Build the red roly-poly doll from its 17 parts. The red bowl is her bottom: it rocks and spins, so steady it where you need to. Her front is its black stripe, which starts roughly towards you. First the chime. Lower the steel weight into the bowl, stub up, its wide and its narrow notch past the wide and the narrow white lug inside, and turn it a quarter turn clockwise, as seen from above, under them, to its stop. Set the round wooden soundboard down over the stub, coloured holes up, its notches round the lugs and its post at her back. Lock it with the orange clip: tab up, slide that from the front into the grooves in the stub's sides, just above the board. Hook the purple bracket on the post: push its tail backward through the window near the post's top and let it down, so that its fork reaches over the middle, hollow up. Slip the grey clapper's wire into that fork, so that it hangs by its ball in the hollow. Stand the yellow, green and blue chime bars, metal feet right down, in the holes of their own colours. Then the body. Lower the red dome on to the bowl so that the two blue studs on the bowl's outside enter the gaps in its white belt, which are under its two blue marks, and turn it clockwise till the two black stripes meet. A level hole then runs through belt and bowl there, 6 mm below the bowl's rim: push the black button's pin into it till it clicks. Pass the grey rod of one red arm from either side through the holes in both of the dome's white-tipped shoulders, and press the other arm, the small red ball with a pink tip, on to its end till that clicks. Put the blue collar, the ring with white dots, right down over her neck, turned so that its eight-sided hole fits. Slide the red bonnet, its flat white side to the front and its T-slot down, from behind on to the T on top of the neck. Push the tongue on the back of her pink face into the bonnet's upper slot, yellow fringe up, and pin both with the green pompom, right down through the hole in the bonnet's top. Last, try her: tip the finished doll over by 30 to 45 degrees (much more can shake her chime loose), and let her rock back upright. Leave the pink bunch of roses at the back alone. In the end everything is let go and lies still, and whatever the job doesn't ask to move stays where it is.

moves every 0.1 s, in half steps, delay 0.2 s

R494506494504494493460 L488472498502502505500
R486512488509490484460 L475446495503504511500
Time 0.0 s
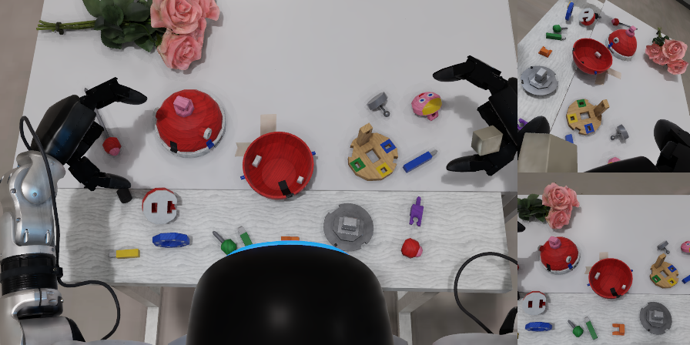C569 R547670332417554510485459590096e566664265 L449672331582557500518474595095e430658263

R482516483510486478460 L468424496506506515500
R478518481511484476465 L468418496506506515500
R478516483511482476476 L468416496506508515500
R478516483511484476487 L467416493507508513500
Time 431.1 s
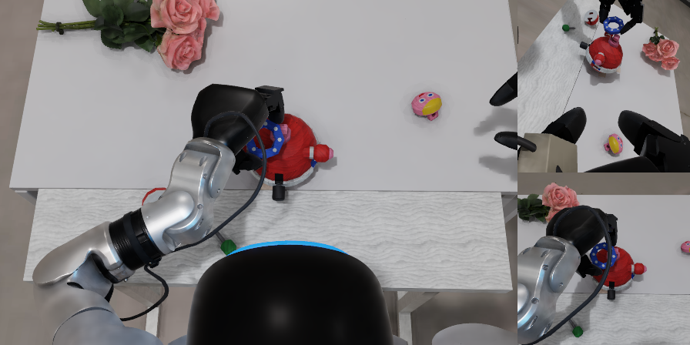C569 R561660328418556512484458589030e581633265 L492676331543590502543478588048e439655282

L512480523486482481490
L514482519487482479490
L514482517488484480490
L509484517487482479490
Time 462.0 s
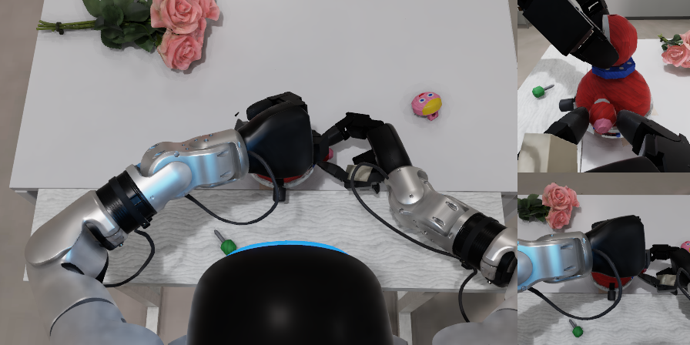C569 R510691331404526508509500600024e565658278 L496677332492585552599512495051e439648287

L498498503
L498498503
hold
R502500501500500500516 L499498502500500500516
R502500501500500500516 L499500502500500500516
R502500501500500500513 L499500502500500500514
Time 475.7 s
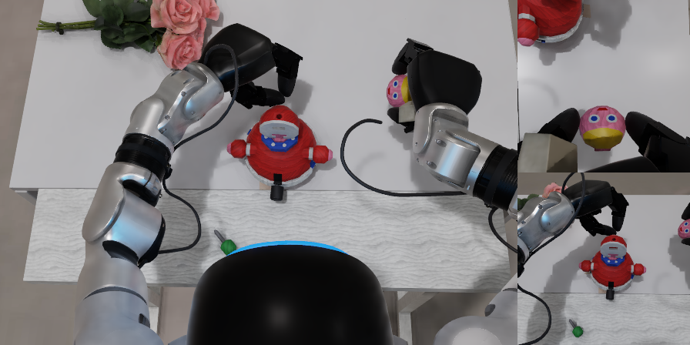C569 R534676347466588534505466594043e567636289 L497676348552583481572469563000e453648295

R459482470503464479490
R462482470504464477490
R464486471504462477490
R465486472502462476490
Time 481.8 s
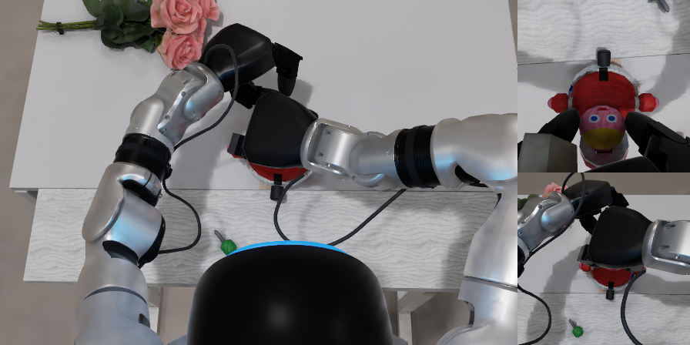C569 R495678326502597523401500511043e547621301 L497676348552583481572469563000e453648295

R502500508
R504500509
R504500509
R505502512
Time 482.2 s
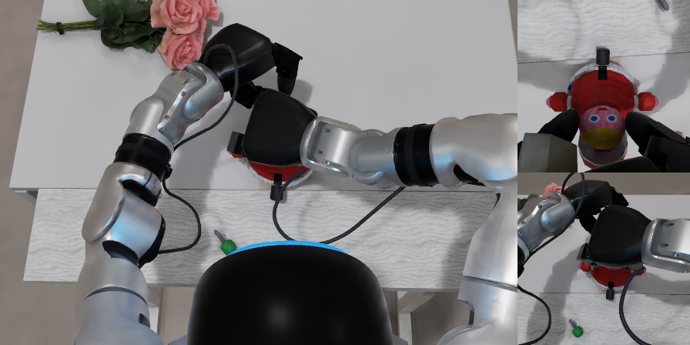C569 R494678327502597523401500510043e547621301 L497676348552583481572469563000e453648295

R504502509
R504502509
R503502506
R504502509
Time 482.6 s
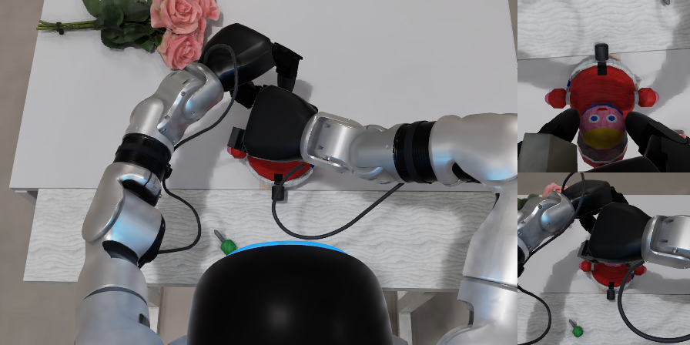C569 R495678329502597523401500511043e547621301 L497676348552583481572469563000e453648295

R504502509
R502502508
R503502506
R503502506
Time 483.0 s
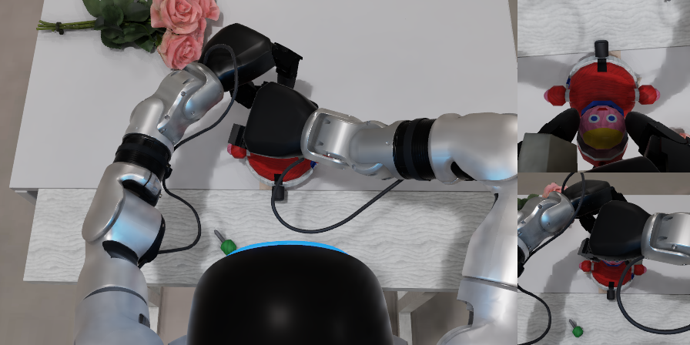C569 R495678330502597523401500511043e547621301 L497676348552583481572469563000e453648295

R503502506
R503502506
R503502506
R503502504
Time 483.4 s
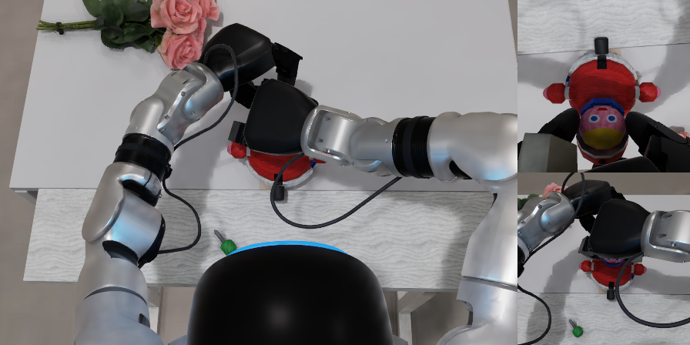C569 R495678331502597523401500511043e547622301 L497676348552583481572469563000e453648295

hold
hold
hold
hold
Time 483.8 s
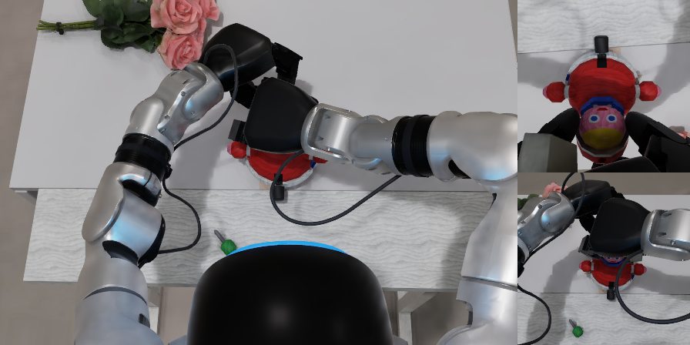C569 R495678331502597523401500511043e546622301 L497676348552583481572469563000e453648295

hold
R500500500
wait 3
R501498503 L502502497499502502500
R503498504 L501504494
R503496506502502501490 L502504492
R504494509 L503504490497504501500
R504494509 L503506490
R504496509 L502506492
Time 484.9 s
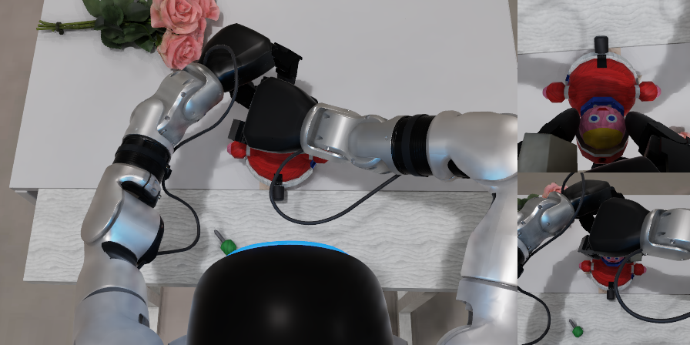C569 R495678331502597523401500511043e546622301 L497676348552583481571469563000e453648294

R504496509 L504506493
R504494509 L504506493
R504494509 L504506493
R504496509 L504506493
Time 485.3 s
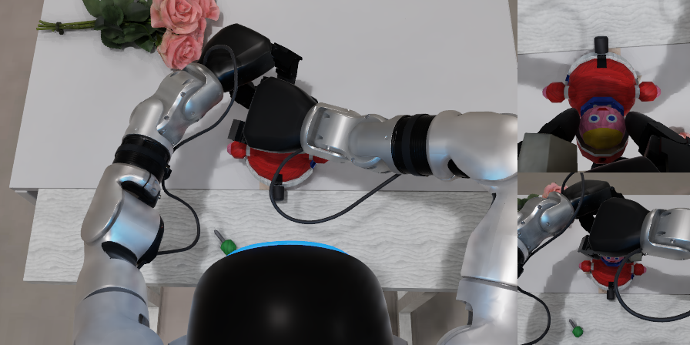C569 R495678331502597522401500511043e546622301 L497676348552583481572469563000e453648294

R504496509 L504504493
R504496509 L501504494
R501498503502500501515 L502502497
R498500499500498500515 L500500500500500500500
R498500499500500500513
R500500500500500500508 L501502503
R497500496500498500507 L499500506
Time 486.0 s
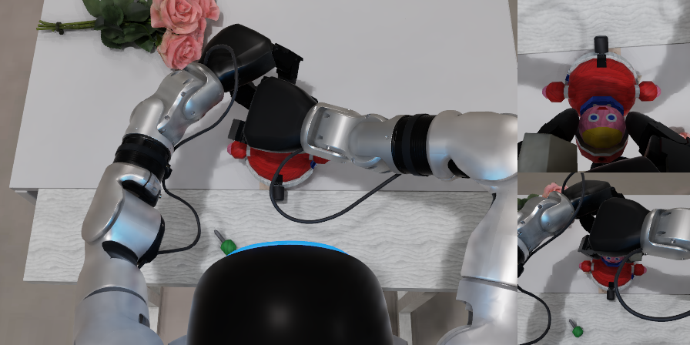C569 R495678331502597522401500511044e546622301 L497676347552583480572470562000e453648295

R497500496499498502506 L499500506
R497492494499498502505 L495496509
R498486492499498502505 L492490510
R497476489499496502505 L491484511
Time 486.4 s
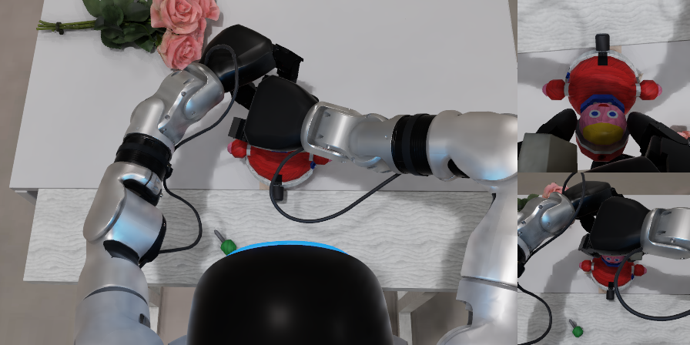C569 R495678332503597523401500512047e546622301 L497677347552583479572470562000e453647295

R494472490500496500505 L488478514
R492466489500496500505 L486474517
R493466487 L483472518
R494476490 L488478514
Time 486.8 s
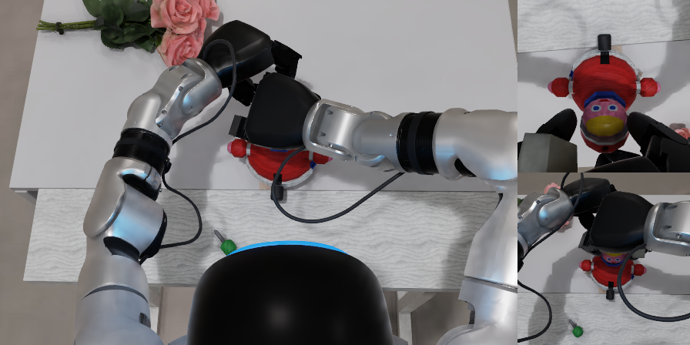C569 R496675331503597523401500512048e547620300 L496675348551583479573471562000e454646296

R495488493 L491486511
R494494494 L495490509
R493494496 L495490509
R495494497 L498490508
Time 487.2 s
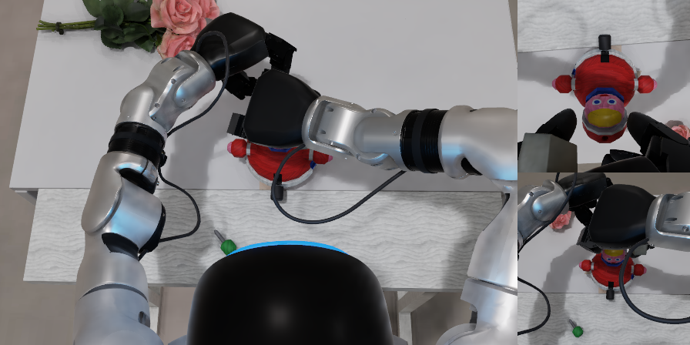C569 R496672330503597522401501512048e548617300 L495673349551583479573471562000e454644296

R495494497 L498490508
R495496497 L497492505
R497496498 L497496505
L500496504
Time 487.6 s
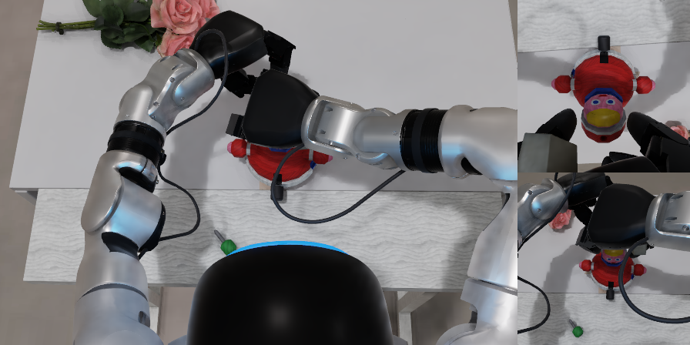C569 R495672330503597522401500511048e548617300 L494672350551583479573471562000e454644297

L500502500
hold
hold
hold
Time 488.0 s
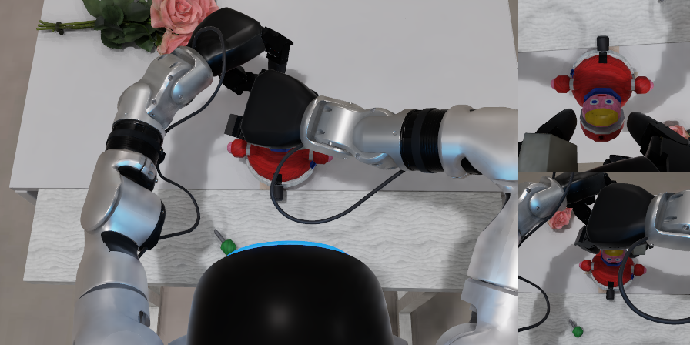C569 R495671330503597522401500510048e548617300 L494672350552583480572470563000e454644297

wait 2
R503496499494508510500 L470492500499500506537
R504490497489516519500 L443480500496502511537
R504490497488518521500 L444476498498502508533
R508490498488516521500 L451496484496504511521
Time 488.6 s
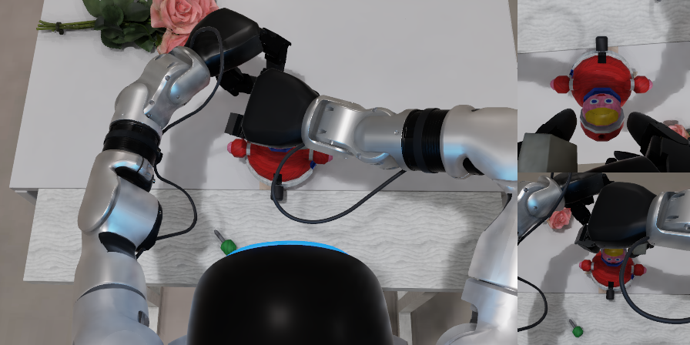C569 R495670330500598521401497513048e549617299 L491671350550584480573472563008e452644296

R513490498488516521500 L446514474496504516514
R517492498488516521500 L447520472497504517509
R524492495488516521500 L453526465499504518507
R532492495487518523500 L457532458499504518506
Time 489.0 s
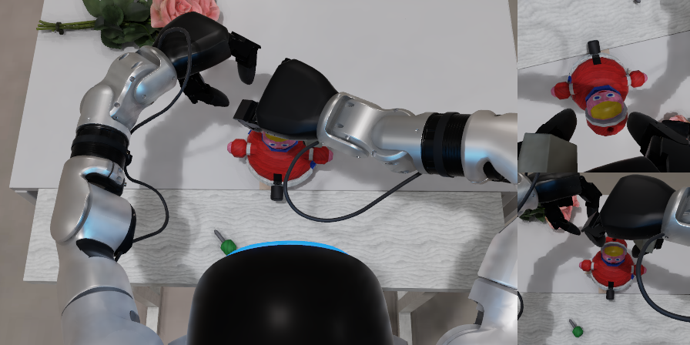C569 R497668330489598515404486524048e554618298 L480672348541588477575481563029e445643294

R532492495488516521500 L462530458501504519505
R536494493486516522500 L465530455502504517505
R545494493486516522500 L467534449504502518505
R547494494486514522500 L470532451505502516505
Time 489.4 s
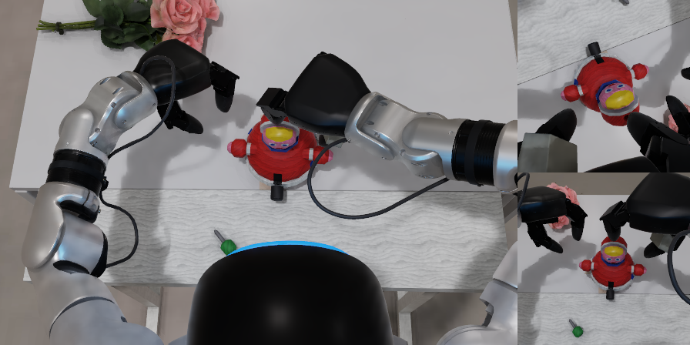C569 R503666330478597511410476536048e560619294 L472678340532591475578490562030e438647288

R551494492487514523500 L474528451509500517500
R555494492487514523500 L476528448509500517500
R554496494488514521500 L477526451510498515500
R555498492486514522500 L484524450513498514500
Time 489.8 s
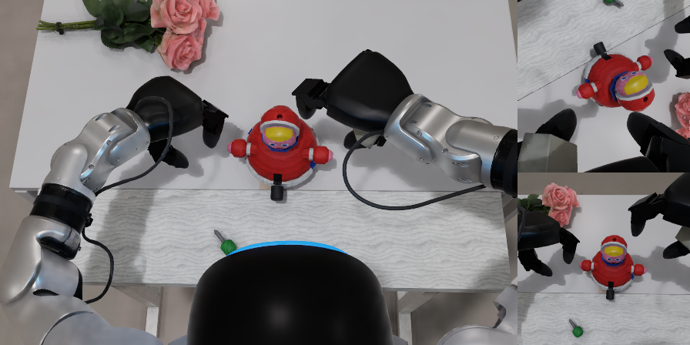C569 R512665329467594507418467547048e568620288 L466686330521594474579499561031e431649279

R563498494485516523500 L487526445515496515500
R563500494486516522500 L489524446515496515500
R562500496486514522500 L501522448519494515500
R565500495485516523500 L508522445523492515500
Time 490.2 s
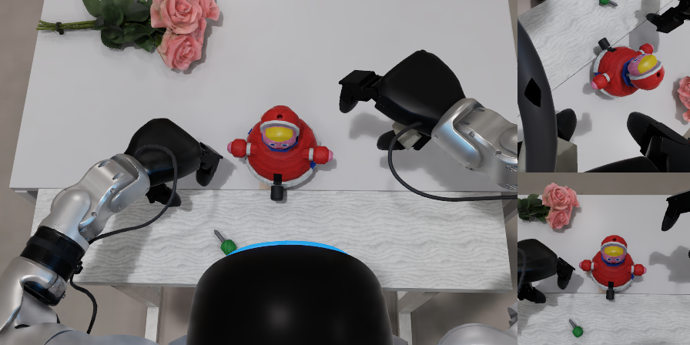C569 R523663329455589505428460558048e574621281 L464692318513597478579503561031e426651268

R562500496486516522500 L510520449523492515500
R565500495485518523500 L508508473517494510500
R572500494483520527500 L504502493510498506500
R557502497486516522500
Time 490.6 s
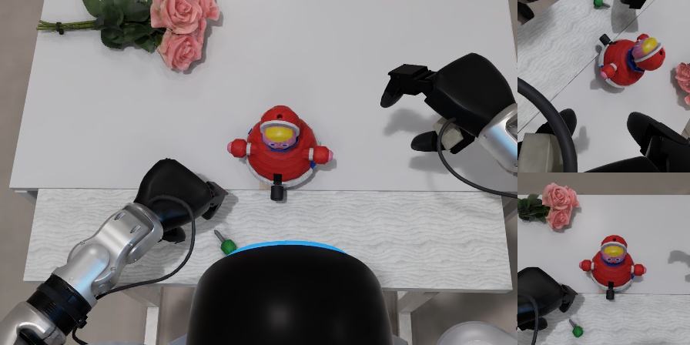C569 R533662329445584505439456566048e577622276 L465696309507599486576504564031e424653258

R555500496487518523500 L497504496
R559500496485520526500 L497502496
R550502496487518520500 L497502496
R547500499488516521500
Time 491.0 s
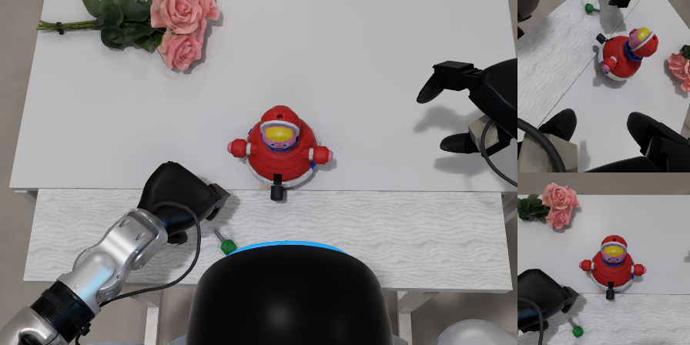C569 R544661328434575505454454576048e578623273 L466696308505599490576502565031e424653257

R546500496487516520500
R549502498487518520500
R533502498490512513500
R529504498491510511500
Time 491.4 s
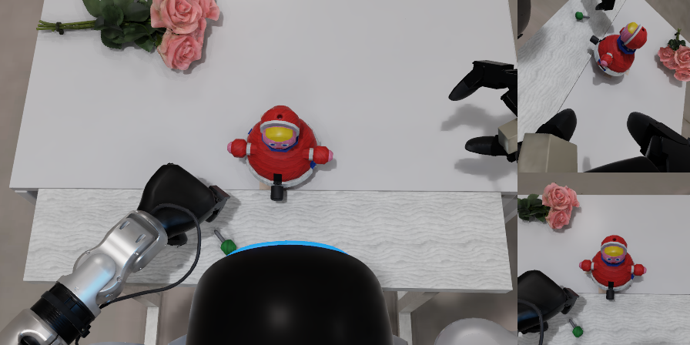C569 R552660328426567507467454583048e579624271 L466696308505599491576503565031e424653257

R527506497491510511500
R527506497491510511500
R523504497492510510500
R523506497492508510500
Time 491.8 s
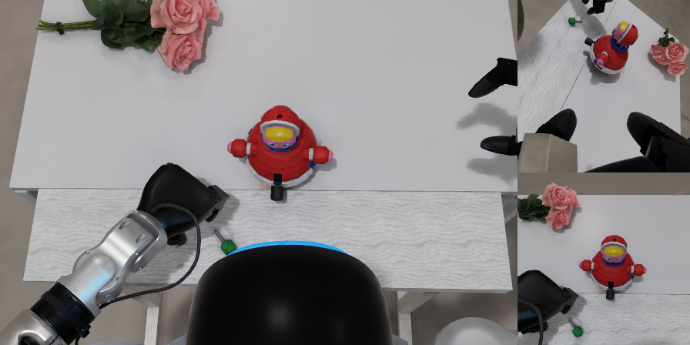C569 R556660328422562509475455586048e579625271 L465696308505599491576503565031e424653257

R524508495492508510500
R525508496492508510500
R518506496494506506500
R511506497495506504500
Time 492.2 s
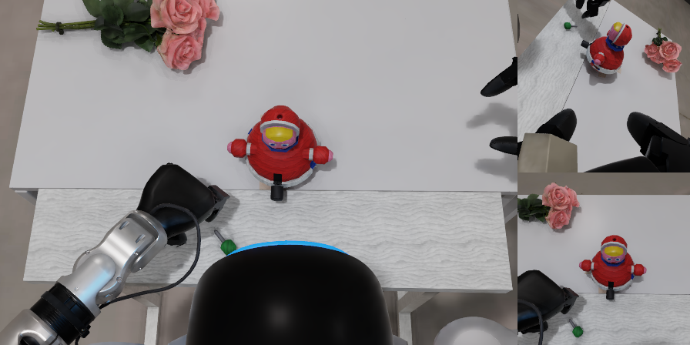C569 R559659328419557511481456588048e579626271 L465696308505599491576503565031e424653256

R506508497
R505510496
R506508497
R505510496
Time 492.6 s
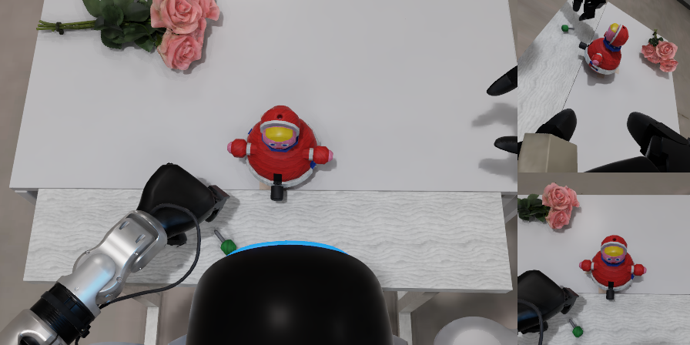C569 R560659328418556512483456588048e579626270 L465696308505599491576503565031e424653256

R505508496
R504506497
hold
hold
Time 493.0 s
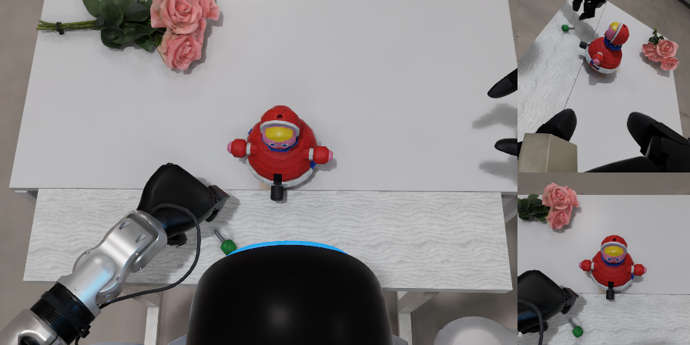C569 R561660328418556512484458589048e579626270 L465696308505599491576503565031e424653256

hold
hold
L526508487503502502500
L545512477509502505500
L549514474509504505500
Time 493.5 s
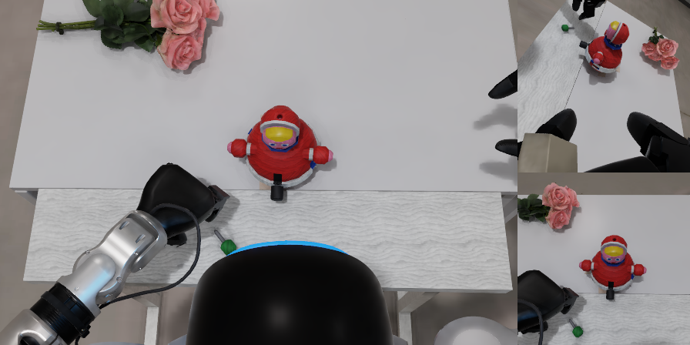C569 R561660328418556512485458589048e579626270 L466696308505600491576502565031e425654256

L535520478509504505500
L529524482506504506500
L526526482504502505500
L516518488
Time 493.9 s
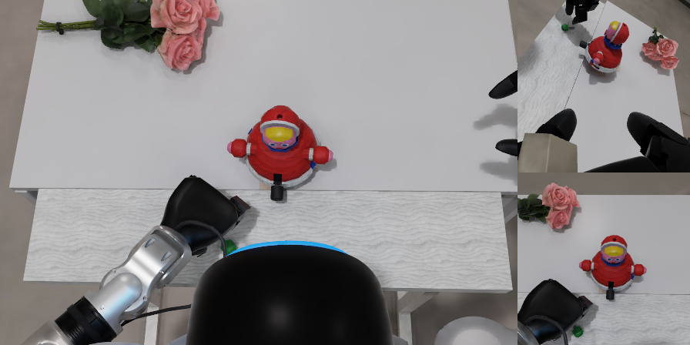C569 R561660328418556512485458589048e579626270 L473699304503600496577500564031e428658254

L508520490
L505522491501502503500
L507524492
L507520492
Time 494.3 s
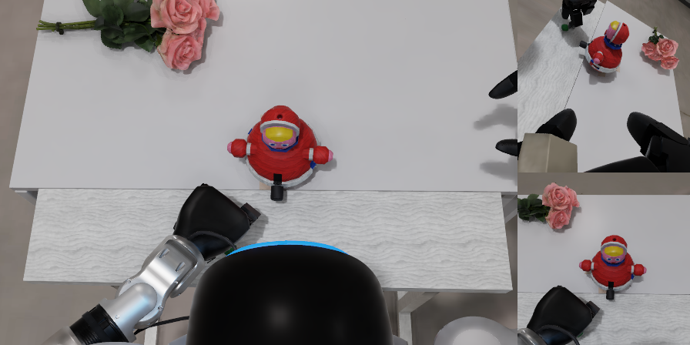C569 R561660328418556512485458589048e579626270 L475702303501600499577500564031e430660254

L505520491500502500500
L504520493
L504520493
L504514493
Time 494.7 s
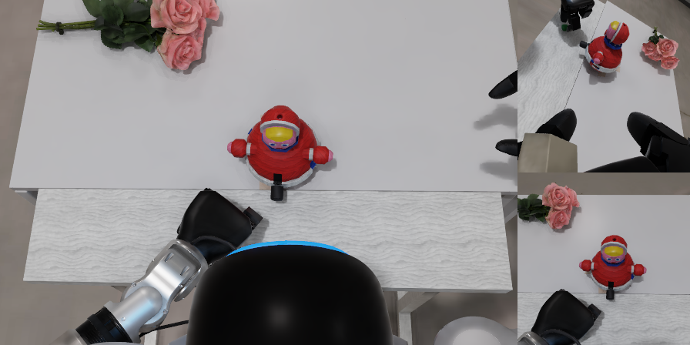C569 R561660328418556512484458589048e579626270 L476705303501600500577499564031e431661253

L504508493
L505504496
L505504496
L506504494
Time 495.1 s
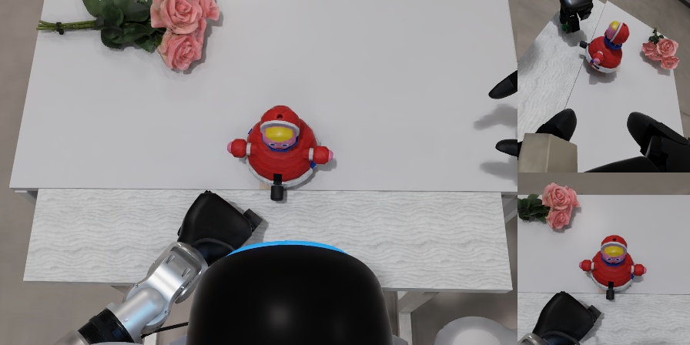C569 R561660328418556512484458589048e579626270 L476706303501600500577499564031e432662253

L503504495
hold
hold
hold
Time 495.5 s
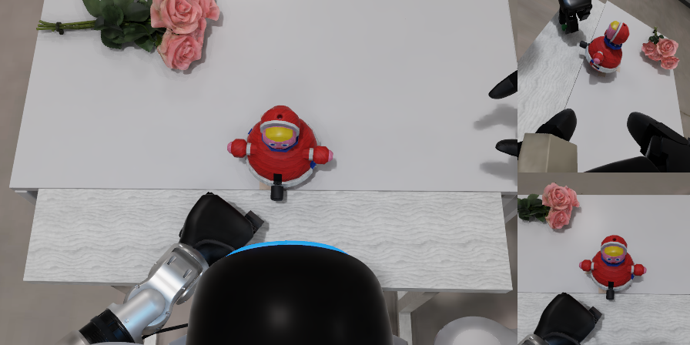C569 R561660328418556512484458589048e579626270 L476707302501600499577500563031e432662253

hold
L502500501502500501488
L503500499502500501488
L502500501500500500479
L500500500500500500482
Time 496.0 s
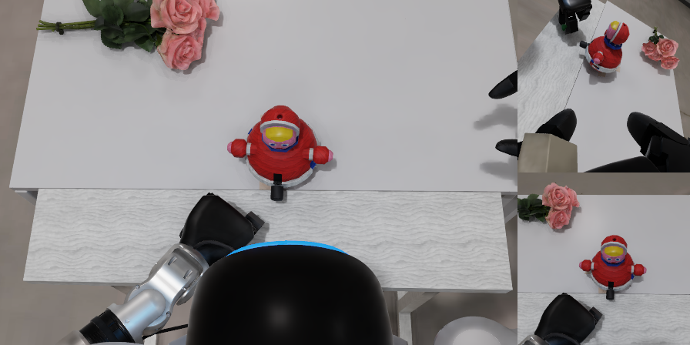C569 R561660328418556512484458589048e579626270 L476707302501600500578500563029e432662253

L500502500500500500482
L500500500500500500487
L500500500500500500487
L501500498500500500487
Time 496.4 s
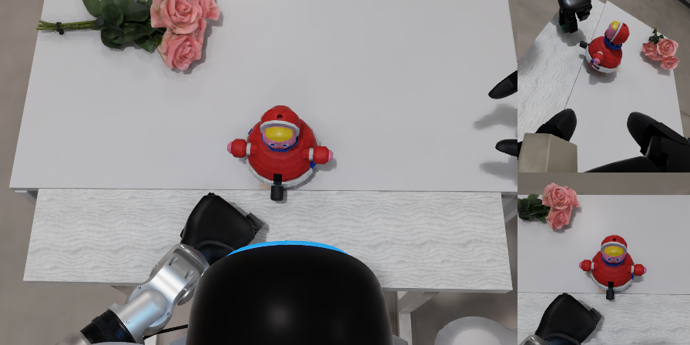C569 R561660328418556512484458589048e579626270 L476707302500600500578500563017e432662253

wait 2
L500486500491498488490
L500474500479496477490
L504454505473492467490
L509442512472492464490
L515428522473492462490
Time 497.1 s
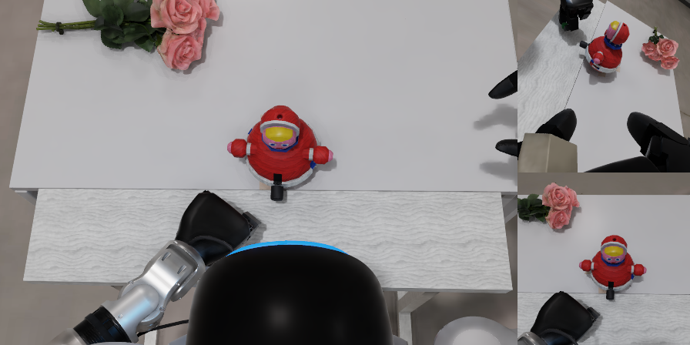C569 R561660328418556512484458589048e579626270 L476706302505600495577499564017e431661253

L516422529473492462490
L521414537473492462490
L522408542472492464490
L527404550470492463490
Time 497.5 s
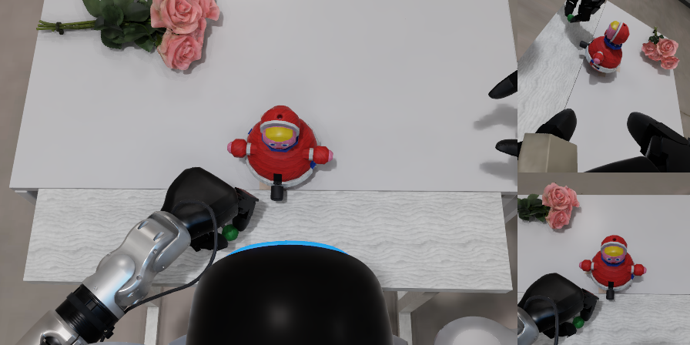C569 R561660328418556512484458589048e579626270 L478694305528593478573495569017e429658258

L529404555470490463490
L529406560469490465490
L528408564469488465490
L528416564469488465490
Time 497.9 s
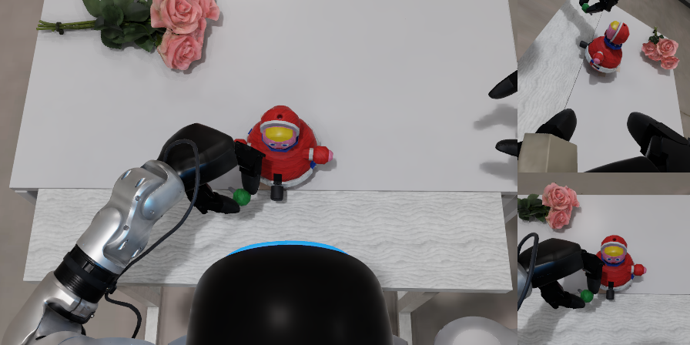C569 R561660328418556512484458589048e579626270 L484678314547581464569492572017e431658268

L527422566468488464490
L514450545479492477490
L503474523489494487490
L495488509498496495490
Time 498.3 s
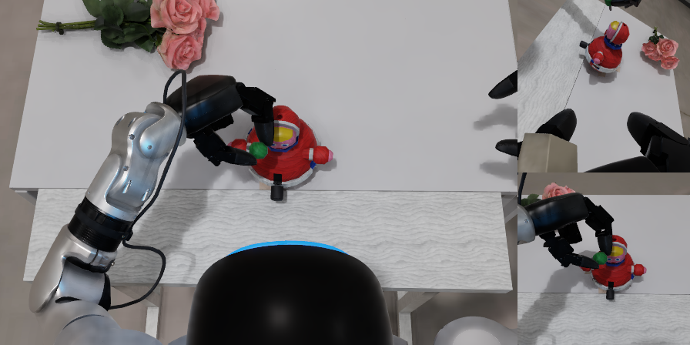C569 R561660328418556512484458589048e579626270 L490664324563563455564492577017e437656279

L498488508
L499488506
L499488506
L499490506
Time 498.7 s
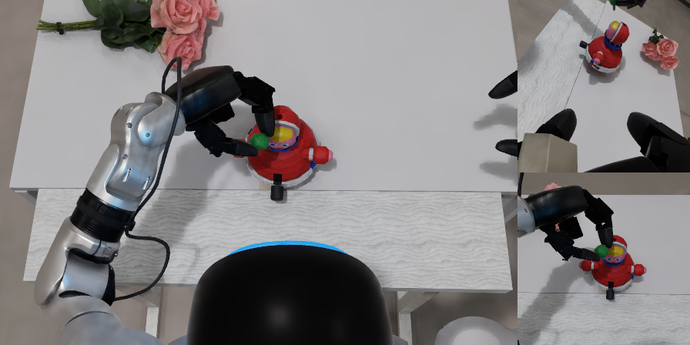C569 R561660328418556512484458589049e579626270 L490663325565560453562493578017e438655281

L500492504
L501496503
hold
hold
